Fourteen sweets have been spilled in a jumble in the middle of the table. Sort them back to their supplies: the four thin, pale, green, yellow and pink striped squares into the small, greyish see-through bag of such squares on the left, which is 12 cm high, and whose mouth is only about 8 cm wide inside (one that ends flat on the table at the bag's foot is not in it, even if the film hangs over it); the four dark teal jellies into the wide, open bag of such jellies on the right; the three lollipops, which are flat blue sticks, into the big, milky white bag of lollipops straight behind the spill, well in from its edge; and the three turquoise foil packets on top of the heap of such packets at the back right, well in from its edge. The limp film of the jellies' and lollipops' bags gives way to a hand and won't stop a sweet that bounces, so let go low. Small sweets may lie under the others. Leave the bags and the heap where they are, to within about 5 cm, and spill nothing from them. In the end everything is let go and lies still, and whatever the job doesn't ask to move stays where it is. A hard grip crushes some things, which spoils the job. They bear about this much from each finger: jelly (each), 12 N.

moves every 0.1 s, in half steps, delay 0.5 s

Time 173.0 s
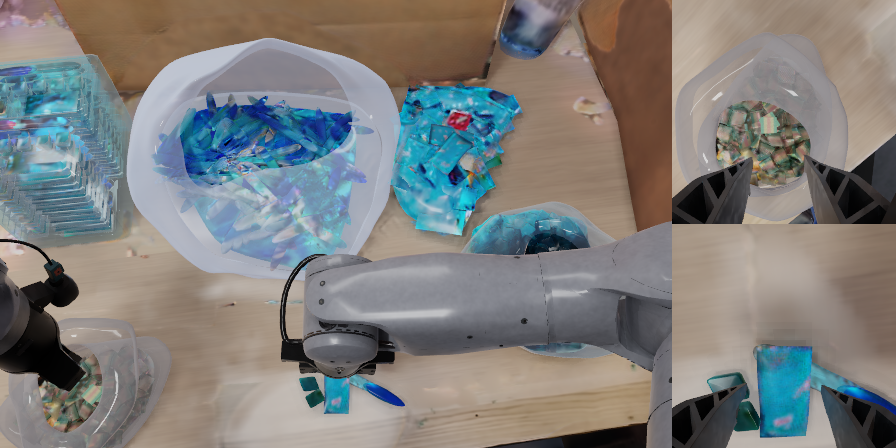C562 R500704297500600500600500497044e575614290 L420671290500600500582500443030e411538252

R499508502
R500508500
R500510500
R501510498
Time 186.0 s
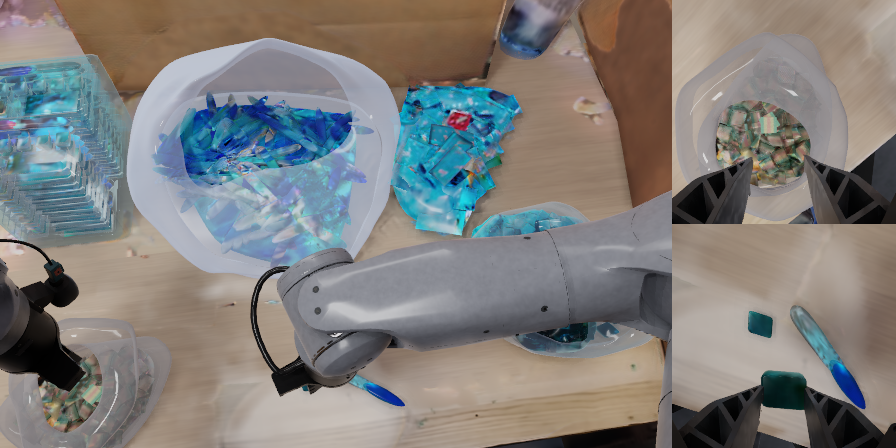C562 R499690291500600500590500544021e575605293 L420671290500600500582500443029e411538252

R645502602504532482500e572430480
R709490637508548479500e599406458
R744470639508564484500e613402432
R749454616507572494500e614412406
R728448582508574507500e606434390
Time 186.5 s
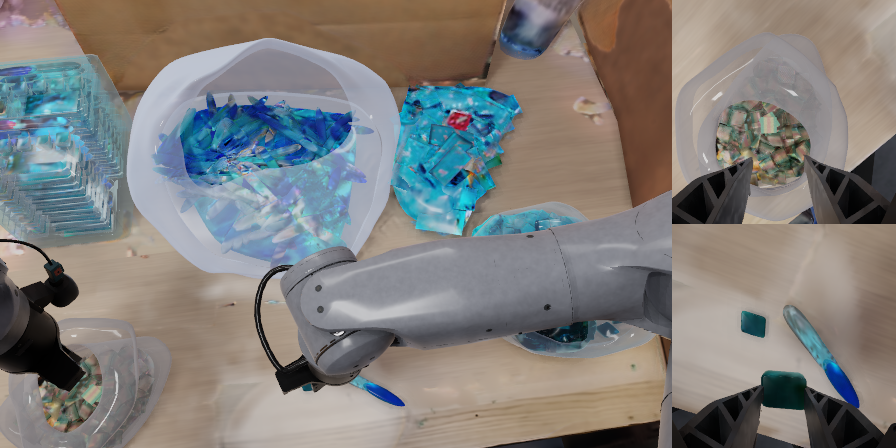C562 R502690293501600500591499542021e578602292 L420671290500600500582500443029e411538252

R687456547507568515500e587462388
R635468523506554519500e564484404
R577482510505534515500e537496437
R533492504504514506500e515500471
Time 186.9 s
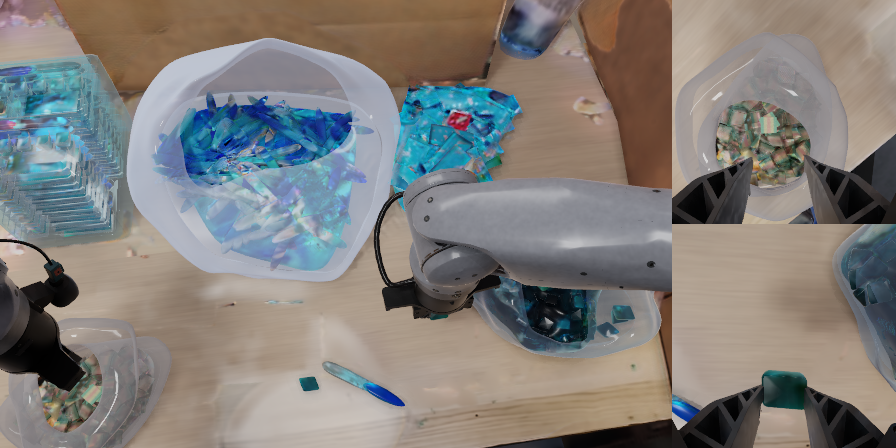C562 R541688315512599499599488510021e594587283 L420671290500600500582500443029e411538252

R508496501
hold
hold
hold
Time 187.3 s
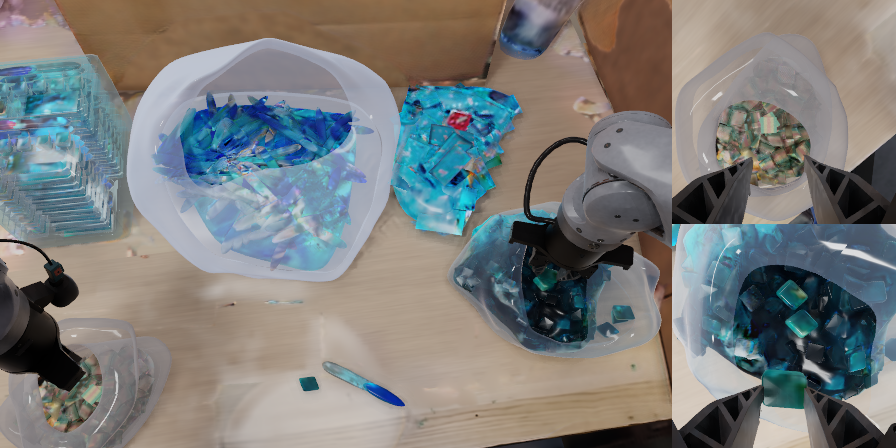C562 R573681323502600499595498470021e609580266 L420671290500600500582500443029e411538252

hold
R500512500
R502524501
R503532499
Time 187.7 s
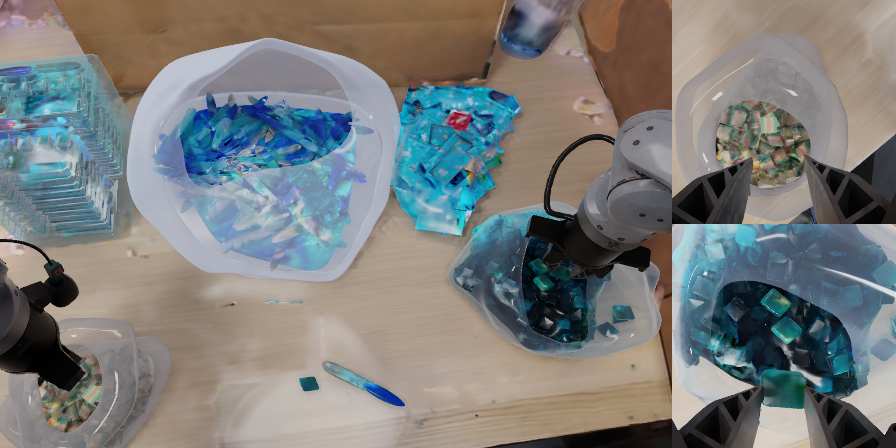C562 R575680323500600500594500467021e611580263 L420671290500600500582500443029e411538252

R503534499
R501524498
R501524496
R501528498
R503532499
R503532499
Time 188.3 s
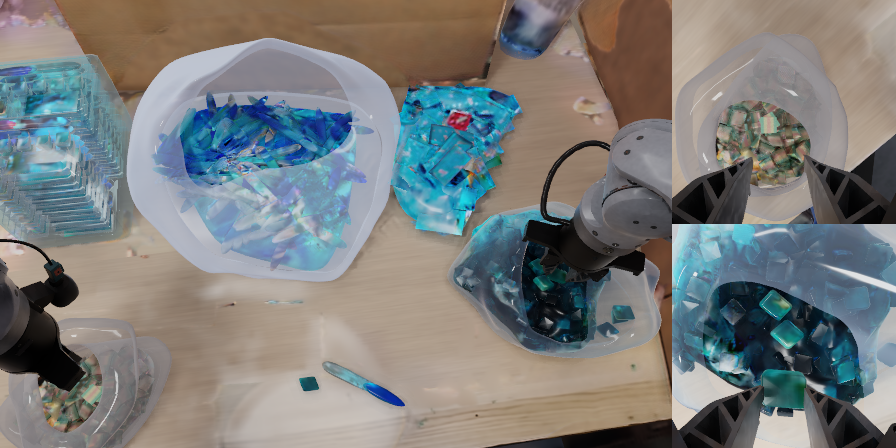C562 R575684324500600501594501467021e610580264 L420671290500600500582500443029e411538252

R501524498
R501520496
R501518498
R503514499498500499512
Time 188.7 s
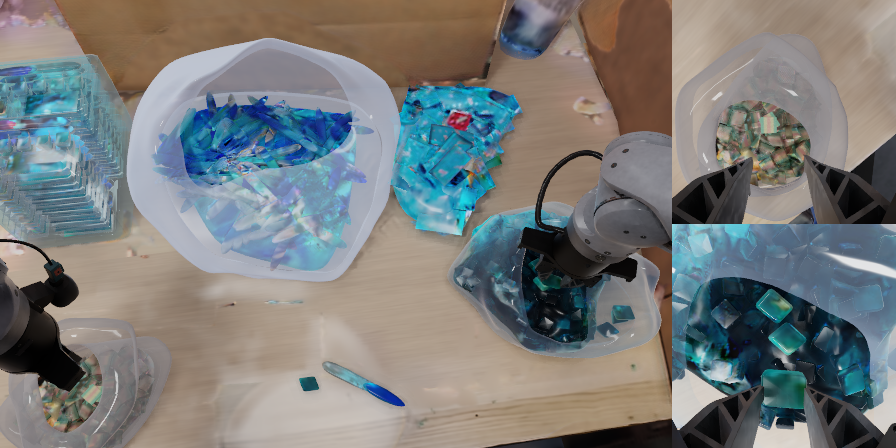C562 R575689323500600501594501467021e609581266 L420671290500600500582500443029e411538252

R502510501498500499512
R496466499500500500507
R491422496
R470402501
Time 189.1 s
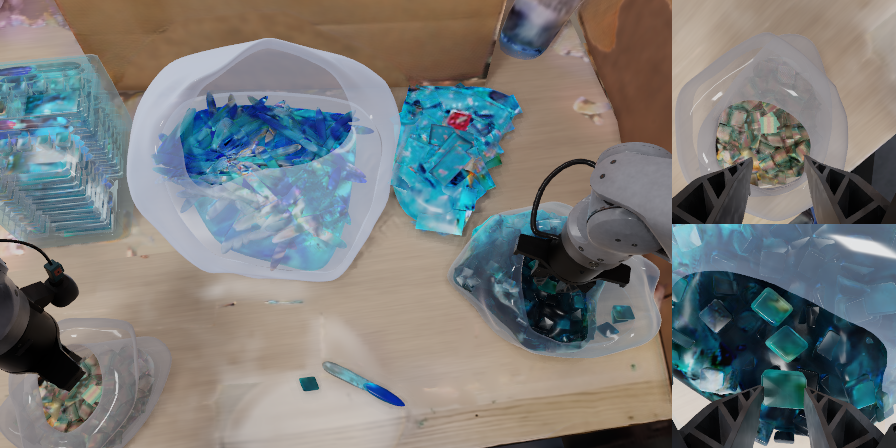C562 R575693323500600501594500467021e608582268 L420671290500600500582500443029e411538252

R452404501
R465444502
R485478505
hold
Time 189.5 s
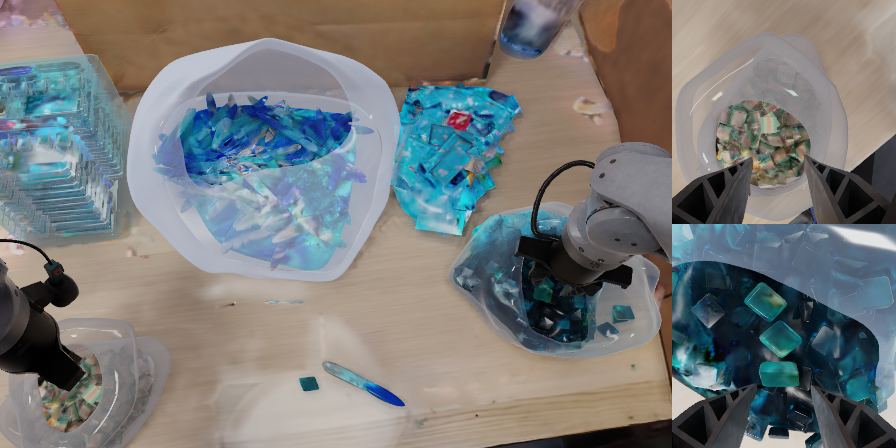C562 R576691322501600499594499467032e608581268 L420671290500600500582500443029e411538252

hold
hold
R496500505500498500500e496498505
R487502518505488498500e488492519
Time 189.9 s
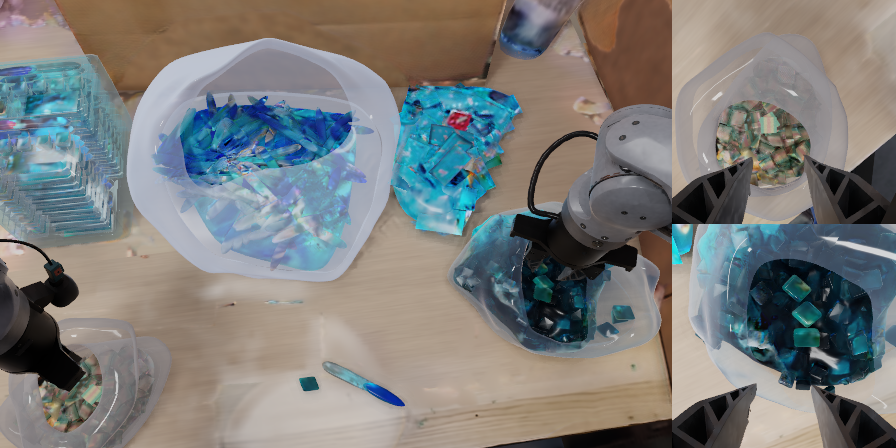C562 R570676322500600500594500467032e610578264 L420671290500600500582500443029e411538252

R469506536511474493500e477486538
R451510546514462490500e462482556
R428514550515448489500e448478570
R405518548515436489500e432478579
R380526536512426490500e417480584
R359534517510418491500e401484587
R343542492505410491500e385490583
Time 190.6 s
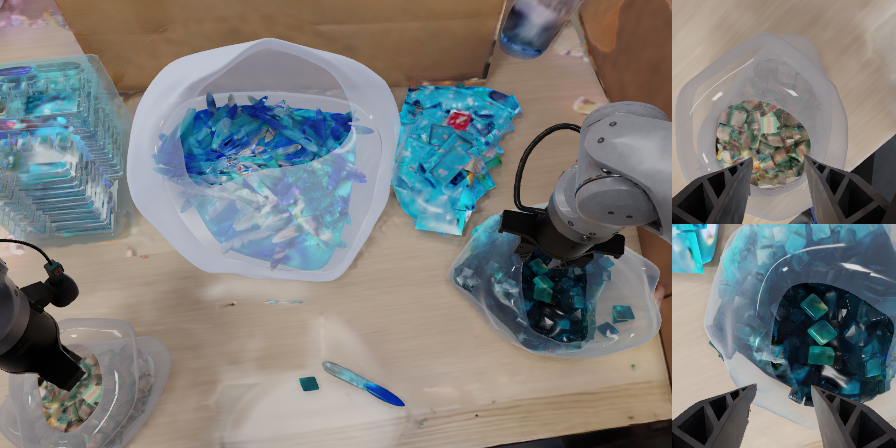C562 R566677327502600507598499478032e607576268 L420671290500600500582500443029e411538252

R337550462499404491500e376496575
R339556433493404489500e366502565
R351560407490404488500e363510551
R369560388487406489500e366514537
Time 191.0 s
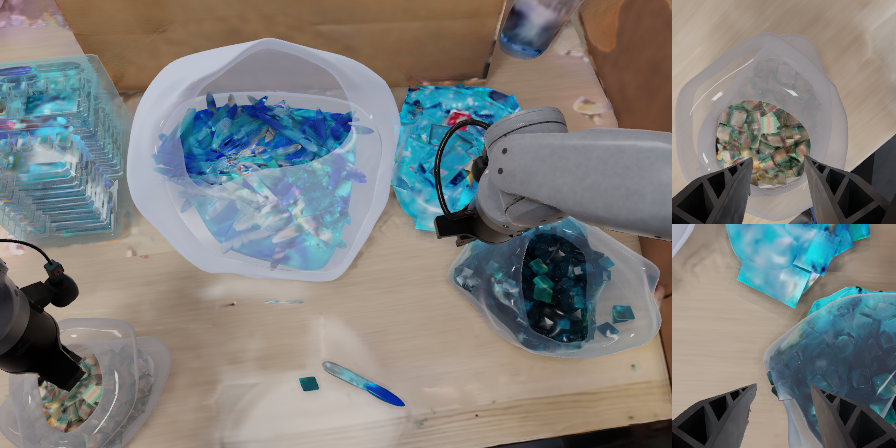C562 R545680336502598520597493524032e594573282 L420671290500600500582500443029e411538252

R394558379485414488500e373518525
R419554380486424486500e382520513
R440546387486432486500e395520505
R459536405488444487500e415518498
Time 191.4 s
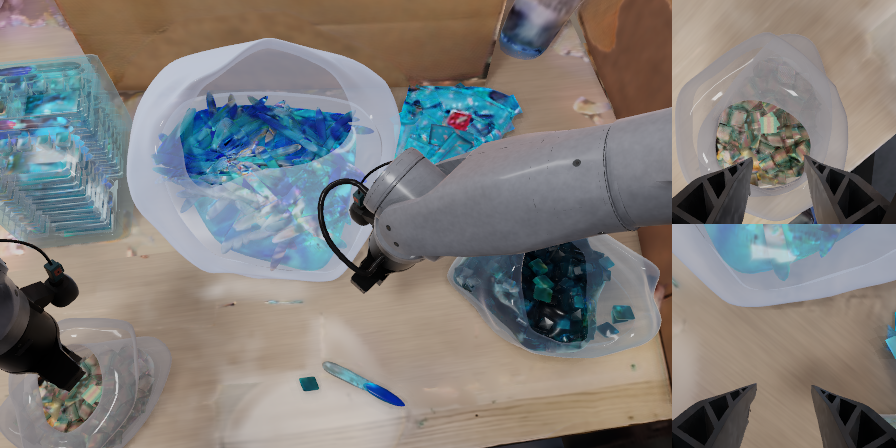C562 R514689329494598519561489578032e571572296 L420671290500600500582500443029e411538252

R475526431493460491500e436514495
R486518458496476494500e461508496
R496508481497490497500e482504497
R500504494
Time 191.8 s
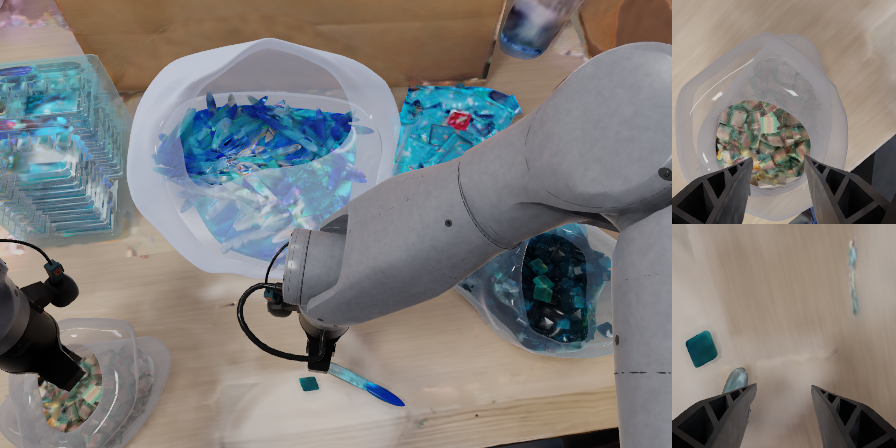C562 R494699306495600506507495600032e548574300 L420671290500600500582500443029e411538252

hold
hold
hold
R500510500500502500500
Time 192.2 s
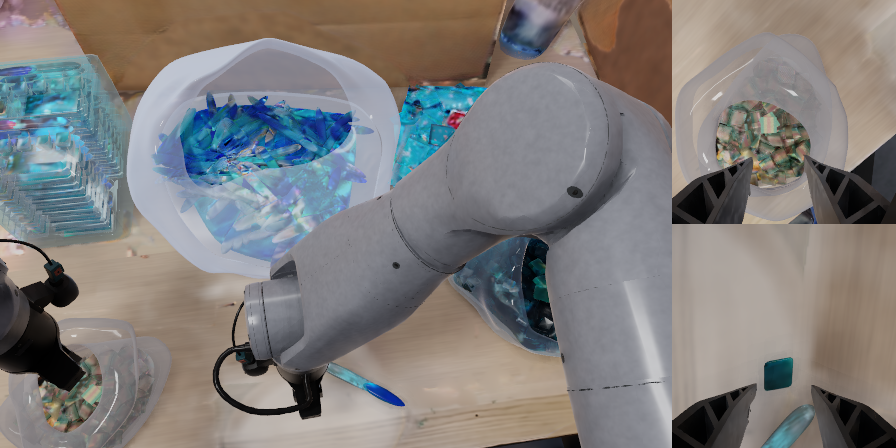C562 R490703294500600500483500599032e537576300 L420671290500600500582500443029e411538252

R503518499500504500500
R505522498500506500500
R506522496
R503522497
R503524499
R500518500
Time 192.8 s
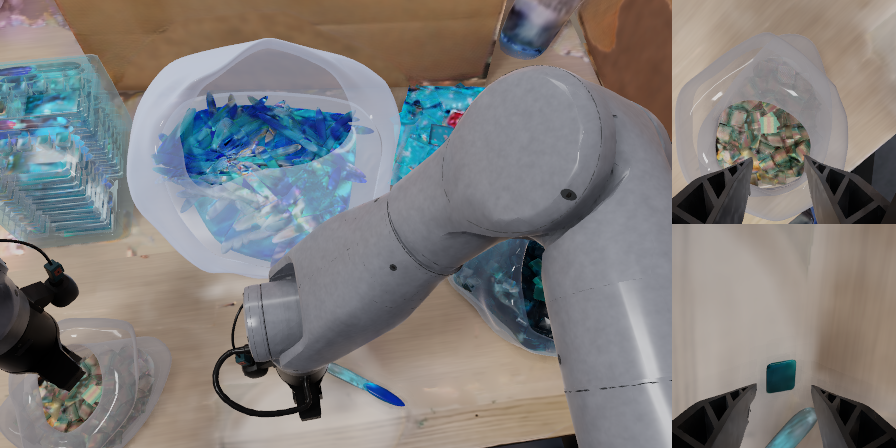C562 R490705294500600500483500599032e536577300 L420671290500600500582500443029e411538252

R501512498
R501506498500502500495
R501504498500502500495
R500502500500500500494
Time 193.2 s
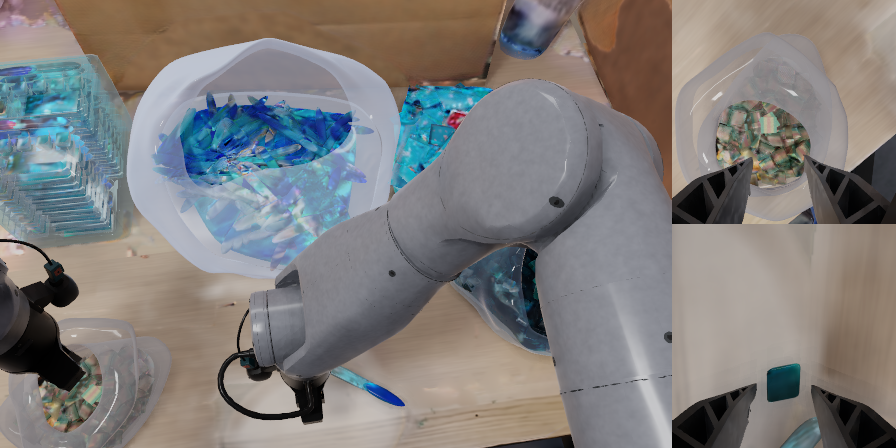C562 R490709294500600500485500599032e536581300 L420671290500600500582500443029e411538252

R500500500500500500494
R500500500500500500494
R500500500500500500494
R500500500500500500494
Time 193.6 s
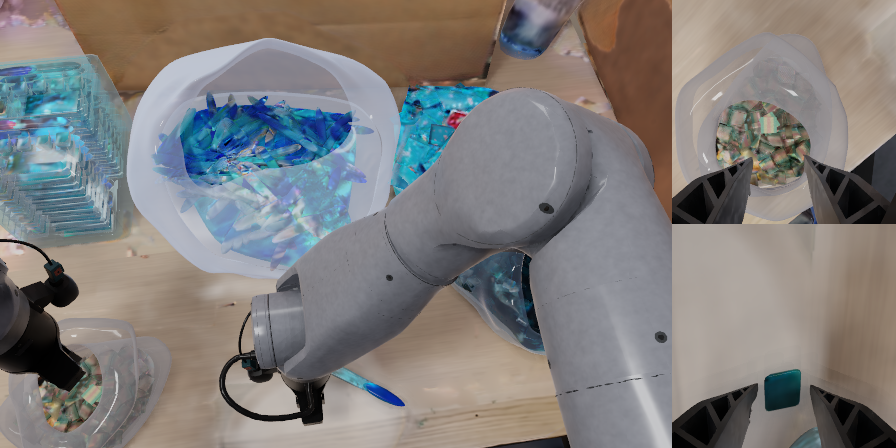C562 R490711294500600500486500599029e536582300 L420671290500600500582500443029e411538252

R500500500500500500495
hold
hold
hold
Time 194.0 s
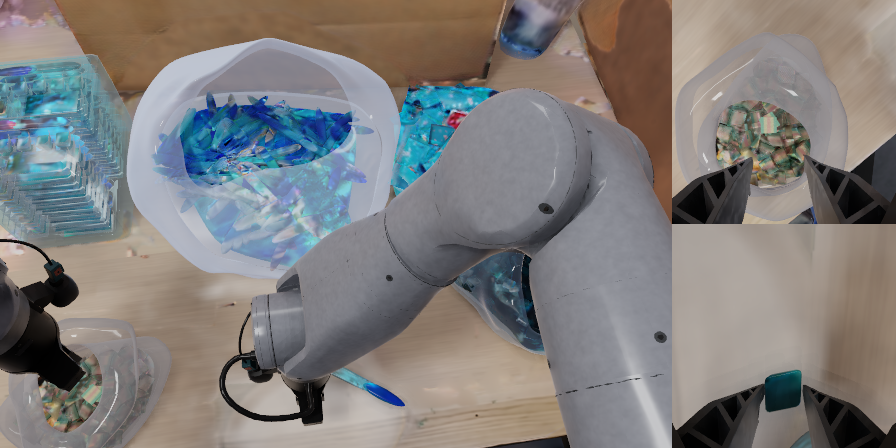C562 R490711294500600500486500599021e536582300 L420671290500600500582500443029e411538252

hold
R502454501
R504408501
R520388516
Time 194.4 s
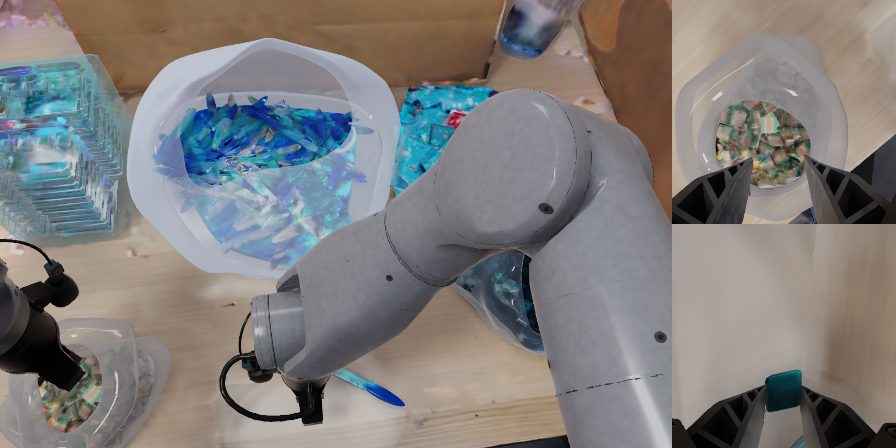C562 R490711294500600500486500599016e536581300 L420671290500600500582500443029e411538252

R539392526
R530436522
R510474512
R502496501
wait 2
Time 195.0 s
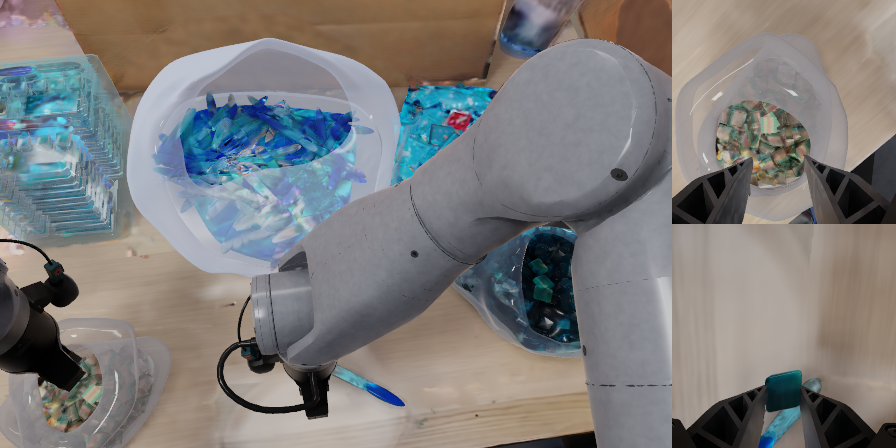C562 R494695294500600499486501599016e541571299 L420671290500600500582500443029e411538252

hold
hold
hold
hold
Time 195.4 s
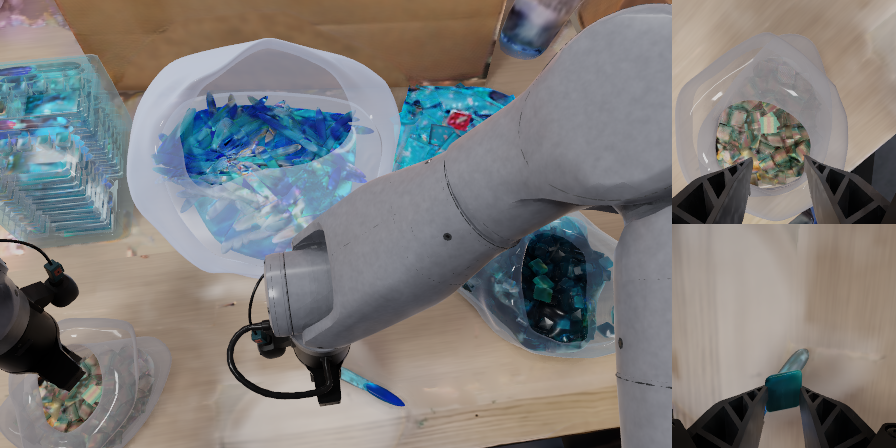C562 R496689296500600500486500599016e546564298 L420671290500600500582500443029e411538252

R518498515501506498500e509496499
R559494559502524494500e538486495
R617484608505548491500e575476488
R669472641509568493500e607468476
R705462635508582497500e628466461
R722460609506586500500e635472448
R715466575504584506500e630484440
R688478539503576510500e613494438
R644488516500560511500e589502446
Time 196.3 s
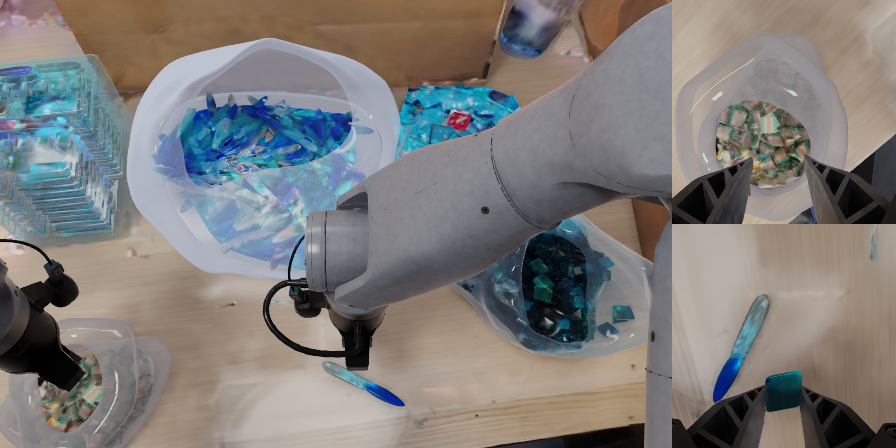C562 R512688309504600501508499600016e555561296 L420671290500600500582500443029e411538252

R586494505501536509500e557506464
R535496503501516503500e523504483
R507498503
R500498504
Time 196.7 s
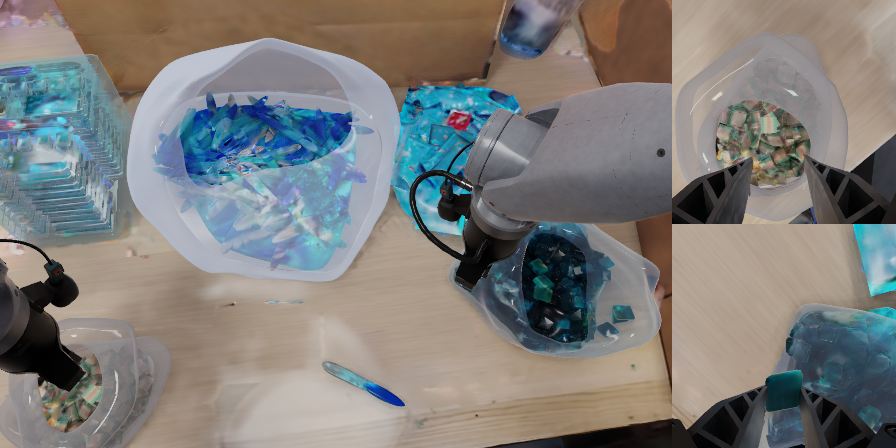C562 R553681327504600500560497580016e578556287 L420671290500600500582500443029e411538252

R500500504
R500500504
R500500504
hold
